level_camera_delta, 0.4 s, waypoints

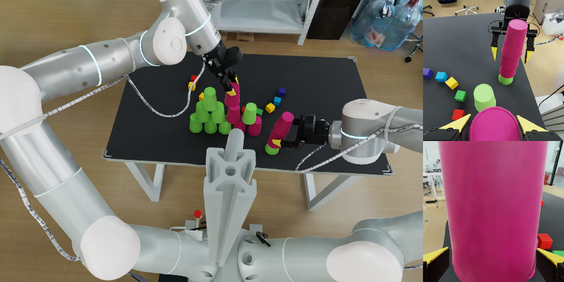R 256 826 524, -89 36 30, 32 0 95, 84. L 76 683 621, 52 83 -19, -24 -6 -97, 46. Camera 962, 0 86 51, 100 0 0

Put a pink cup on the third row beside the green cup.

R500501500500499500501 L485520507499499500495
